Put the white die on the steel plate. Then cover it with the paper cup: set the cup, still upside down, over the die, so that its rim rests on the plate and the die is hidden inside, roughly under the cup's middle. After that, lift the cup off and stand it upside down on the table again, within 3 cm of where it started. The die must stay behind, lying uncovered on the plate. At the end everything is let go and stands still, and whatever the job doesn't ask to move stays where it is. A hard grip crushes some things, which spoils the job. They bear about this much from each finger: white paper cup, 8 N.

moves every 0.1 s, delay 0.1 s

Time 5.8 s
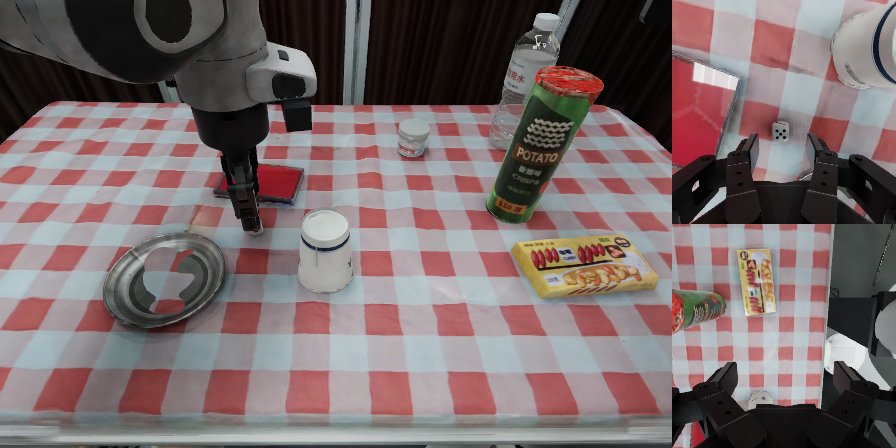C546 R556521309502600495504495400085e556431195 L472585337500600499521500402044e440436268

L502516503
L502515503
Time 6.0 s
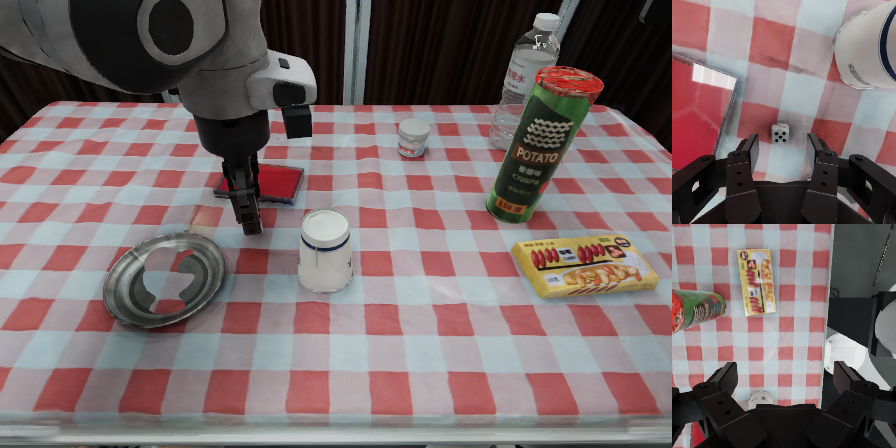C546 R556521309502600495504495400085e556431195 L472586337500600499521500402044e441437270

L502515503
L502513503
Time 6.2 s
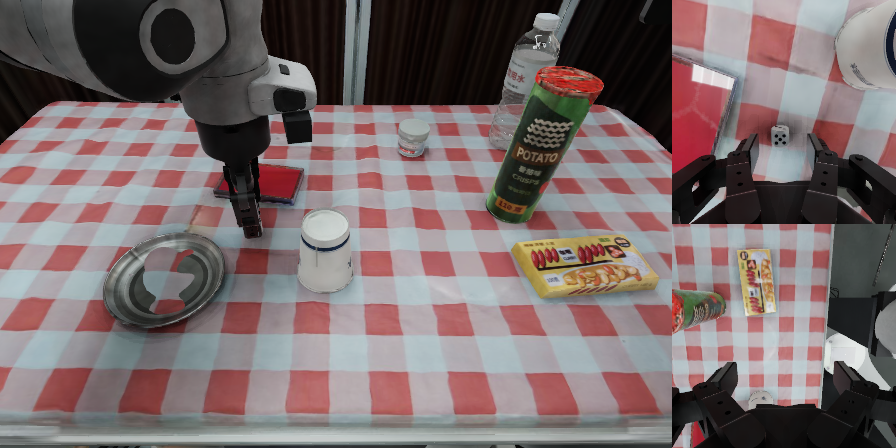C546 R556521309502600495504495400085e556431195 L472588337500600499521500402044e441438271

L502510503
L502508503
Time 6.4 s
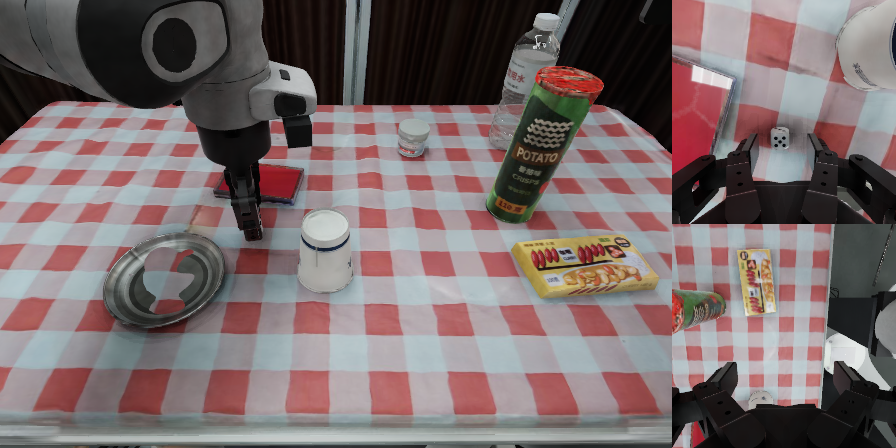C546 R556521309502600495504495400085e556431195 L472589337500600499521499402044e441438272

L502506503
L502505503
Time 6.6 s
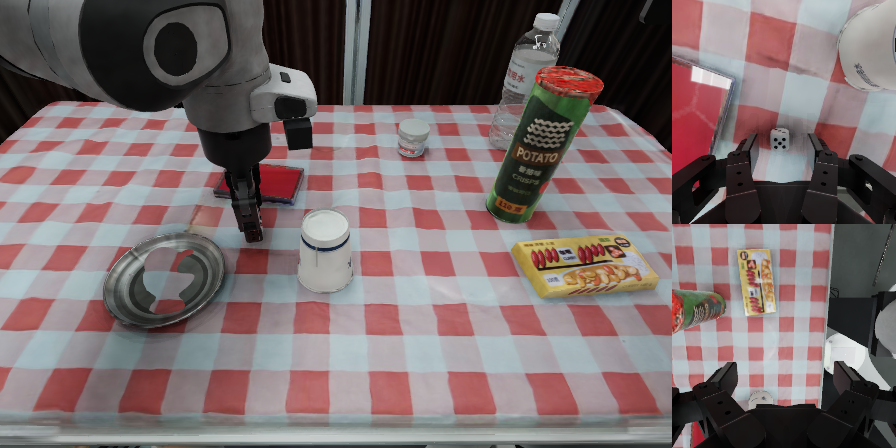C546 R556521309502600495504495400085e556431195 L472589337500600499521499402044e441438272

L502504502
L501503501
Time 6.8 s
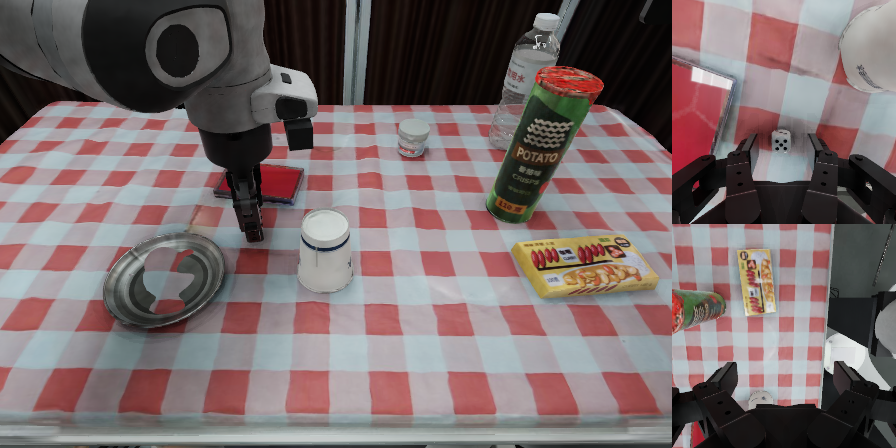C546 R556521309502600495504495400085e556431195 L473590337500600499521499402044e441439273

L500502501
hold
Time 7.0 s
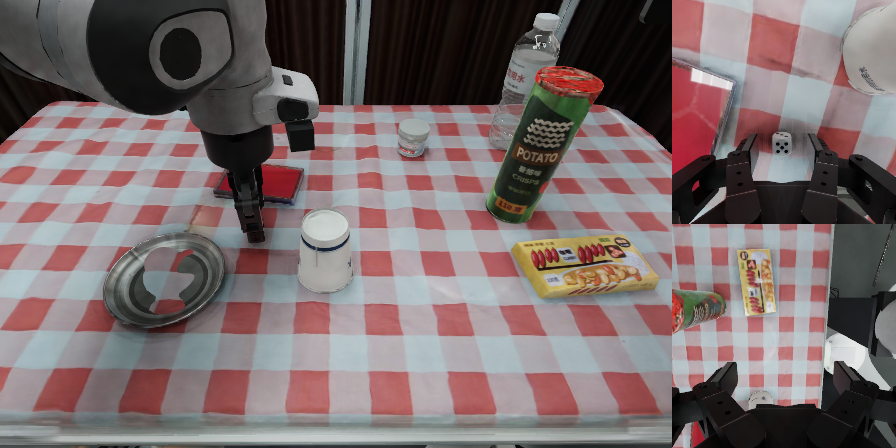C546 R556521309502600495504495400085e556431195 L473590337500600499521499402044e442439273

hold
hold
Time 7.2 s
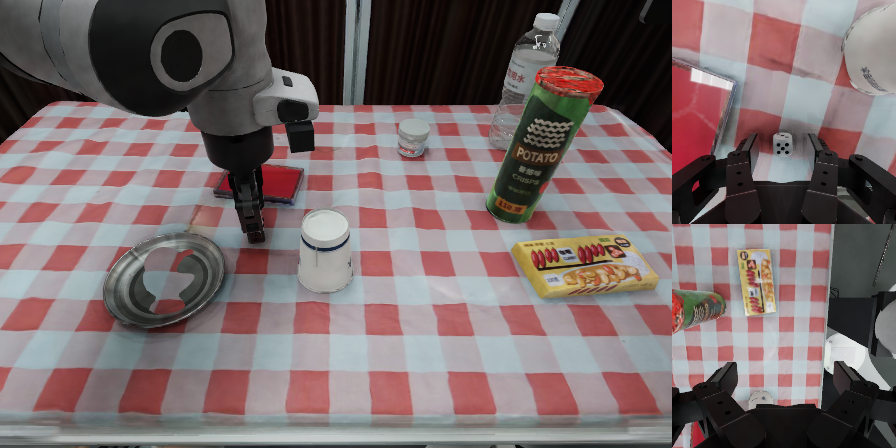C546 R556521309502600495504495400085e556431195 L473590338500600499521499402044e442439273

hold
hold
L500499499501500500460
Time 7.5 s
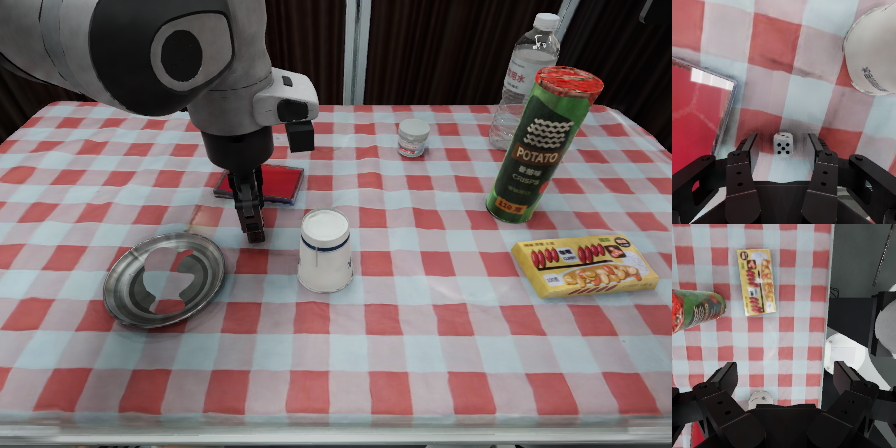C546 R556521309502600495504495400085e556431195 L473590338500600499521499402044e442439273

L500499499501500500460
L500500499500500500460
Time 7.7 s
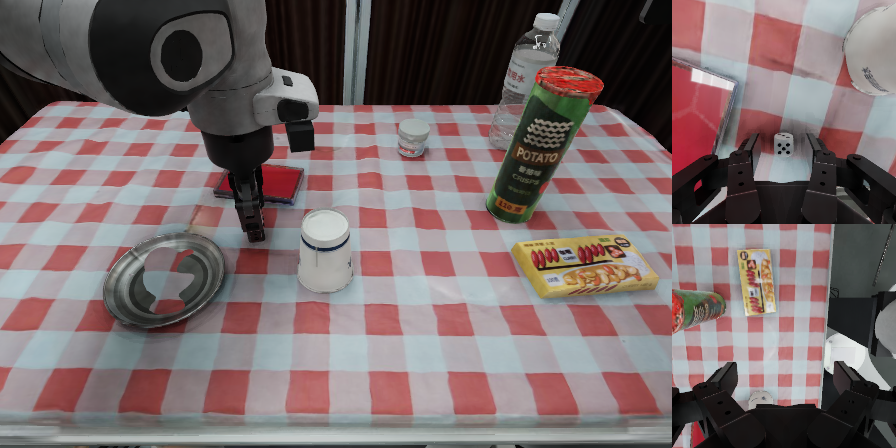C546 R556521309502600495504495400085e556431195 L473590338500600500521500402032e442439273

L500500498500500500468
L499500498500500500476
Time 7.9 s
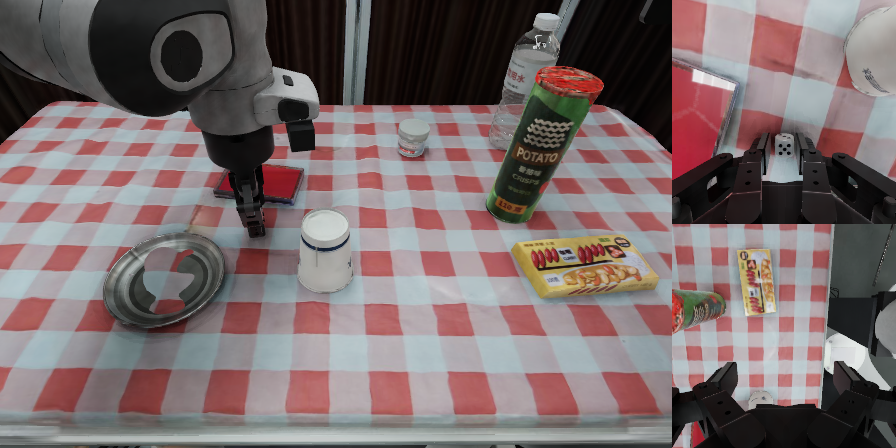C546 R556521309502600495504495400085e556431195 L473590338500600500521500402016e442439273

L499500498500499500484
L497489496500501500484
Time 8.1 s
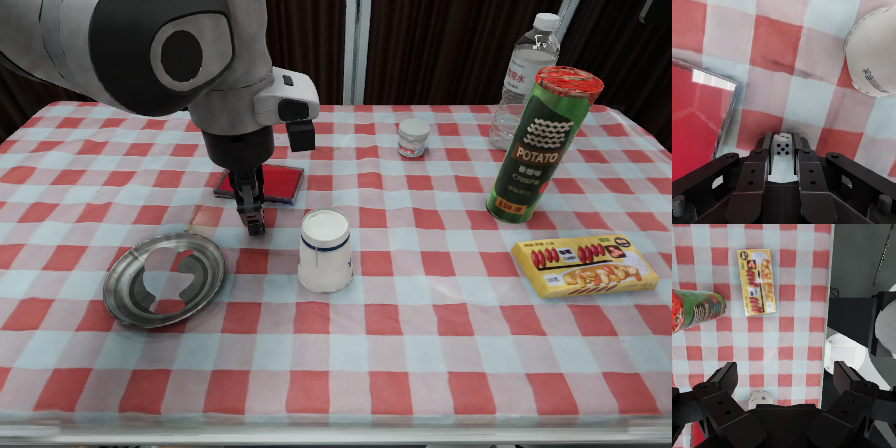C546 R556521309502600495504495400085e556431195 L473590338500600500521500402016e442439273

L495478493500503500484
L485471485500510500490
L476465476499516500490
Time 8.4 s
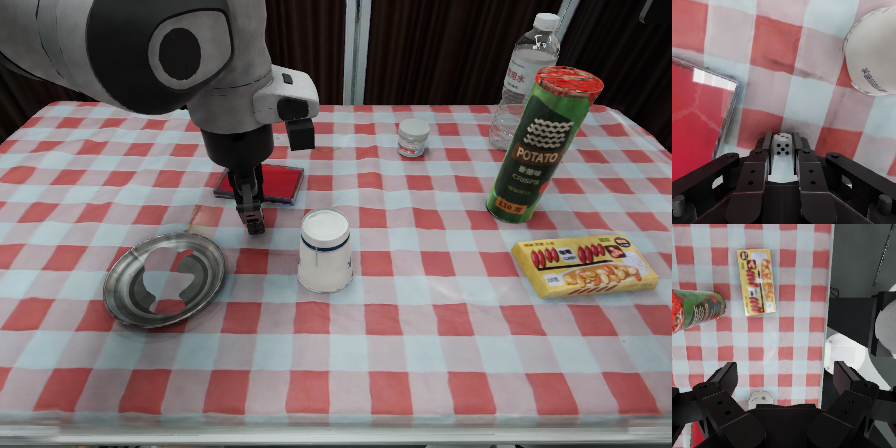C546 R556521309502600495504495400085e556431195 L473588338500600501519501402016e441438271

L473468473499517500490
L466475467498518500490
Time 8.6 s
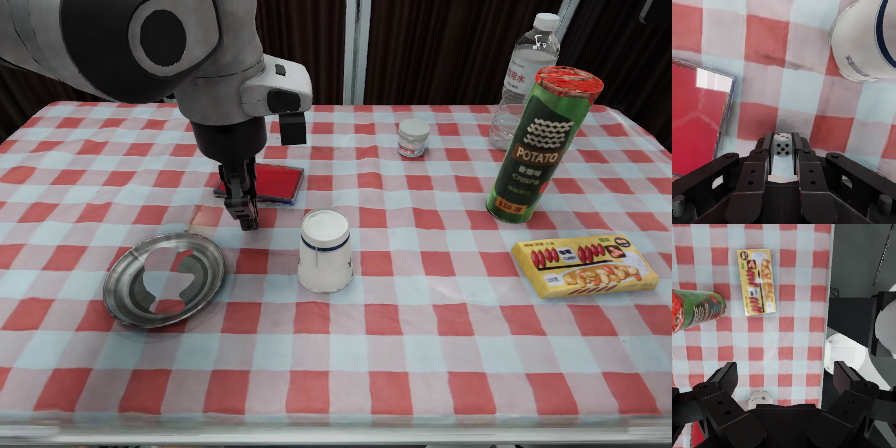C546 R556521309502600495504495400085e556431195 L470584335500600501511501401016e439435267

L464482463498520500490
L468488465498519500490
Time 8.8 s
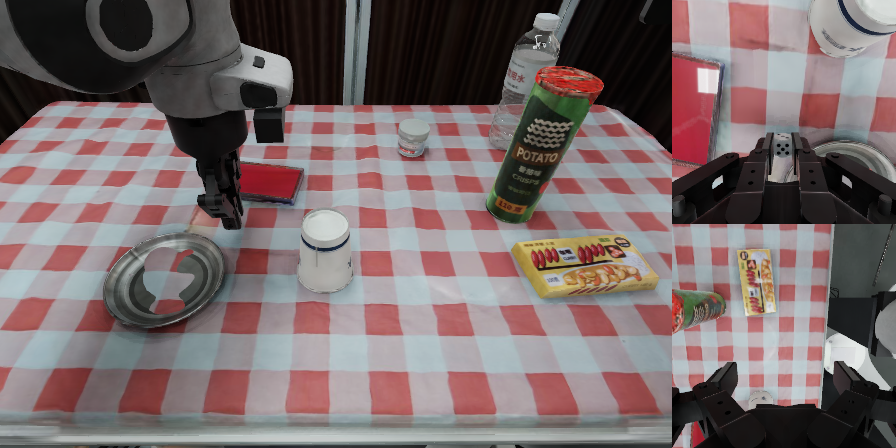C546 R556521309502600495504495400085e556431195 L465582331500600501502501400016e438433263

L467494464499520500490
L469498467500520499490
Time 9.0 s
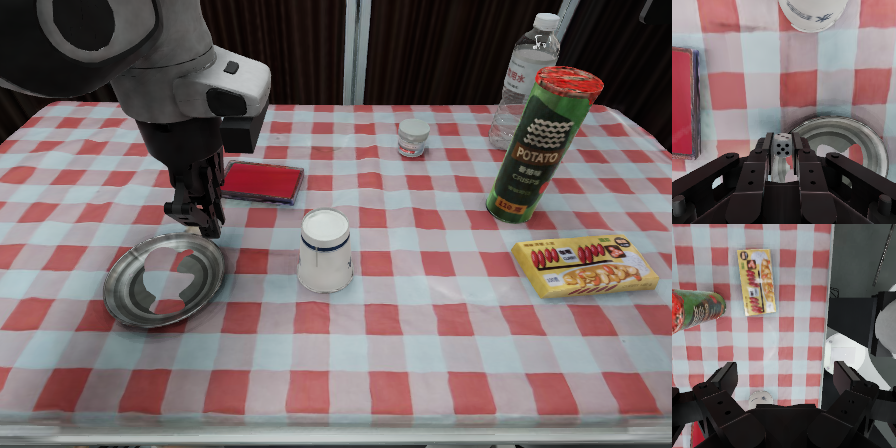C546 R556521309502600495504495400085e556431195 L460582327499600499493499400016e436431259

L472500469500519499490
L480499477500513499490
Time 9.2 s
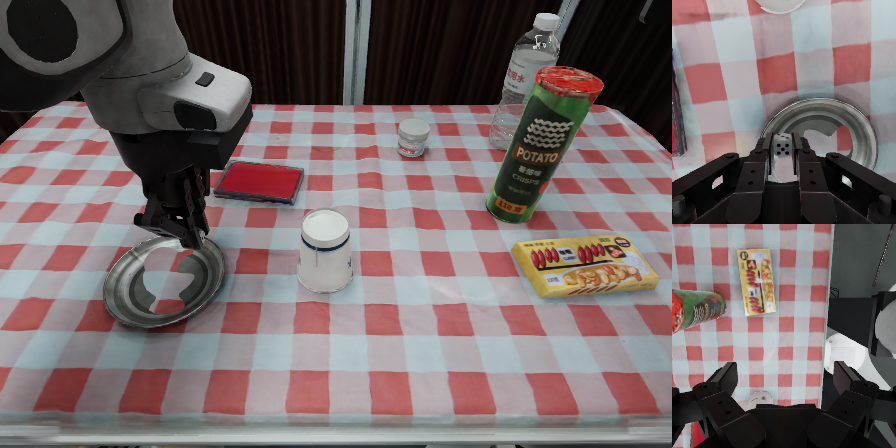C546 R556521309502600495504495400085e556431195 L456582322499600499484499401016e436430257

L485503483500509499490
L489505488501507499490
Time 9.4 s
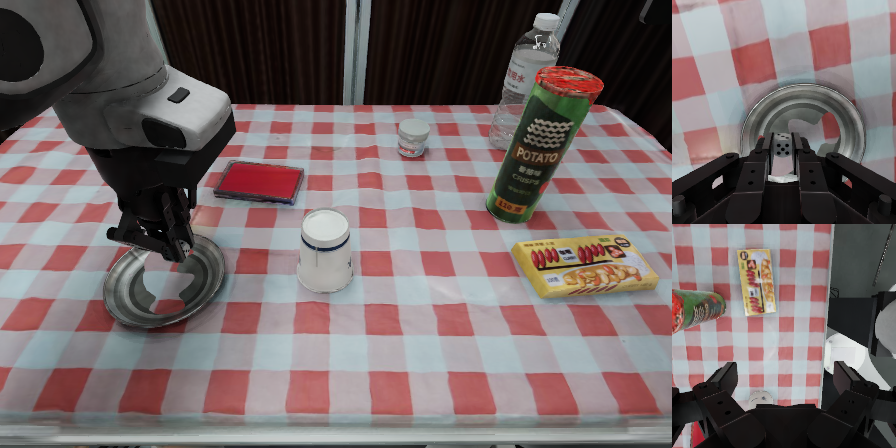C546 R556521309502600495504495400085e556431195 L453583319499600499479499402016e435429256

L490507490501506499490
L490509491500506499490
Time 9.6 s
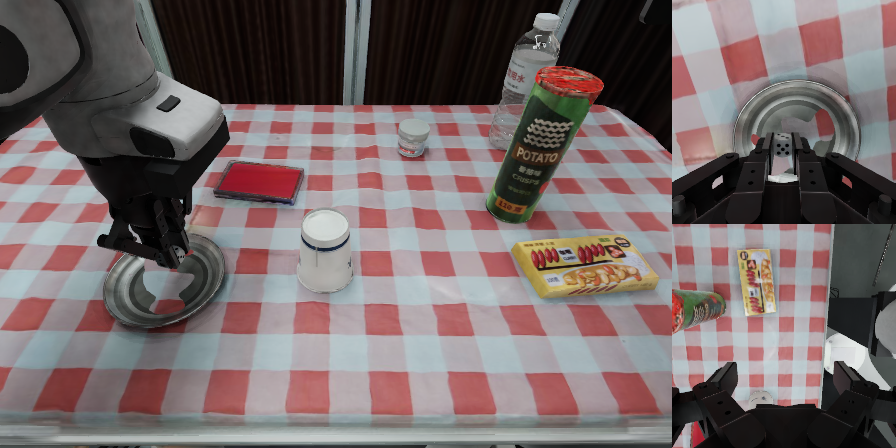C546 R556521309502600495504495400085e556431195 L453584318500600500477500403016e435429256

L489509492500506500490
L491507496500505500490
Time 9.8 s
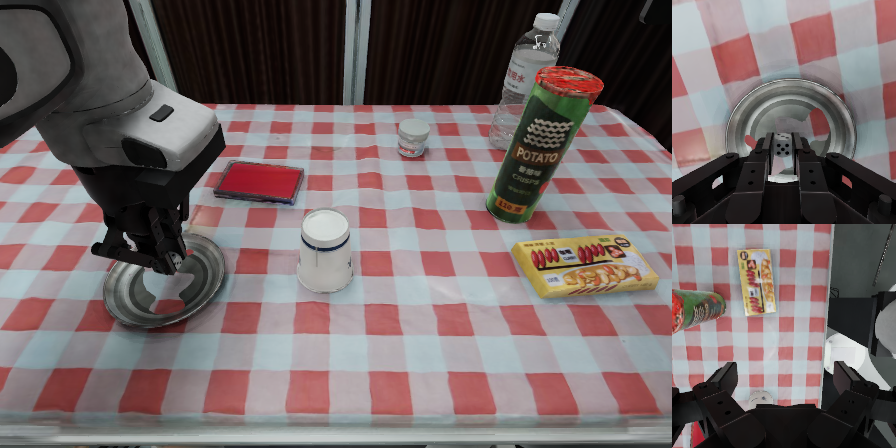C546 R556521309502600495504495400085e556431195 L452585316500600500475500403016e434429256

L493508498500503500490
L495510499
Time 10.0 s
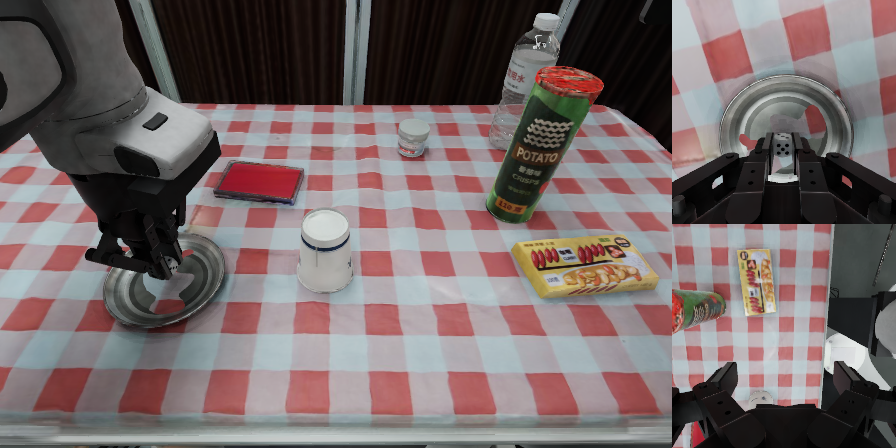C546 R556521309502600495504495400085e556431195 L451586316499600500474500403016e434430256

L496511499
L497513499
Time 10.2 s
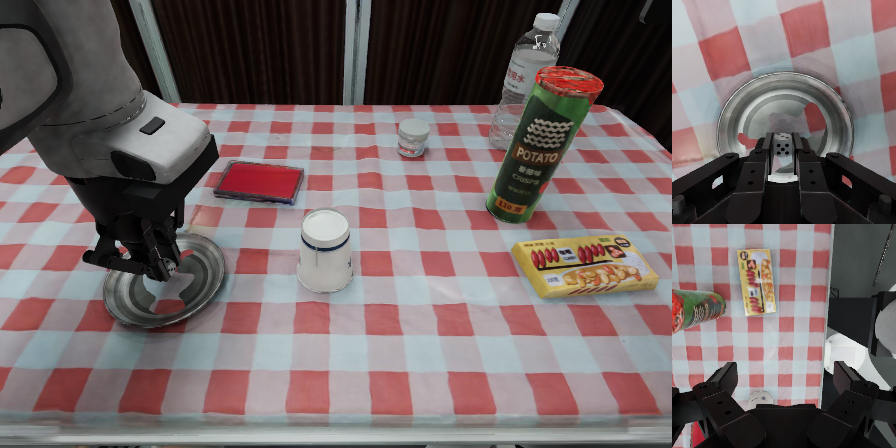C546 R556521309502600495504495400085e556431195 L450587316499600500473500404016e434430258

L499510499
L501507499
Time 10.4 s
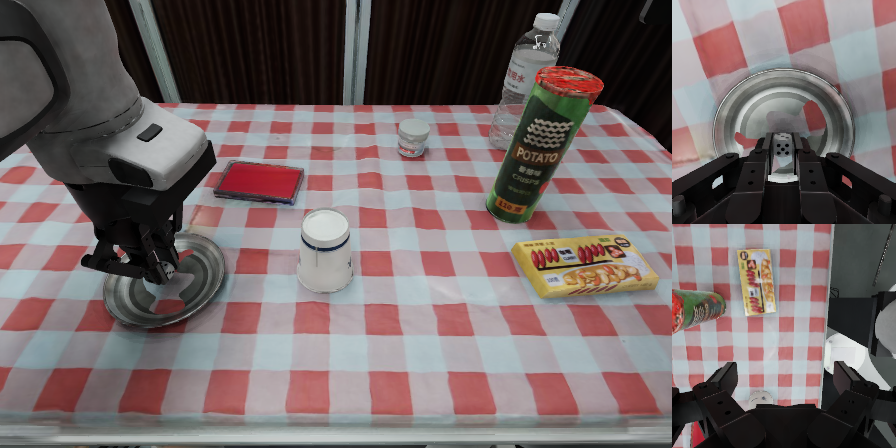C546 R556521309502600495504495400085e556431195 L449588316499600500473500404016e434431259

L501504500
L501502501
